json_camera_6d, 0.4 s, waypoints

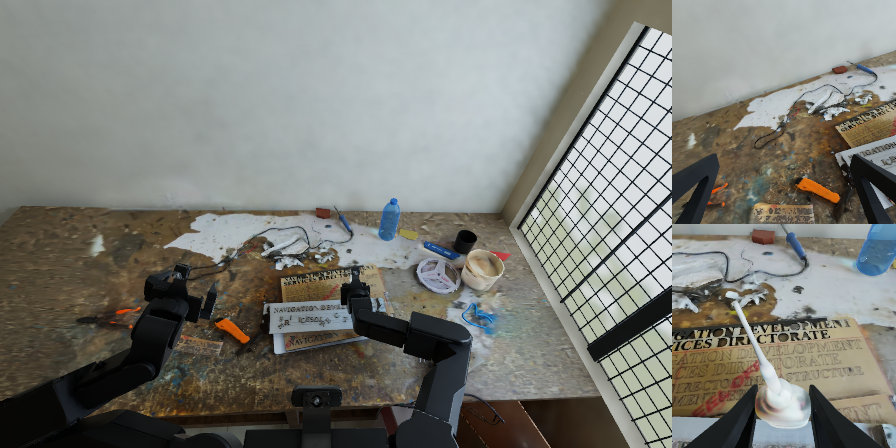R 57 226 1175, -11 -23 97, 99 -4 11, 38. L -341 135 748, -3 -42 91, 94 30 17, 99. Camera 1095, 4 -70 -71
{"right": {"position": [0.057, 0.226, 1.175], "rotation": [-0.015, -0.973, -0.230, 0.993, -0.040, 0.106], "gripper": 0.038}, "left": {"position": [-0.341, 0.135, 0.748], "rotation": [0.344, -0.859, -0.380, 0.938, 0.300, 0.172], "gripper": 0.099}}

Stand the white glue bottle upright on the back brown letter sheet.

{"right": {"position": [0.012, 0.217, 1.201], "rotation": [-0.022, -0.973, -0.231, 0.994, -0.047, 0.102], "gripper": 0.034}, "left": {"position": [-0.341, 0.135, 0.748], "rotation": [0.345, -0.858, -0.380, 0.938, 0.301, 0.172], "gripper": 0.099}}
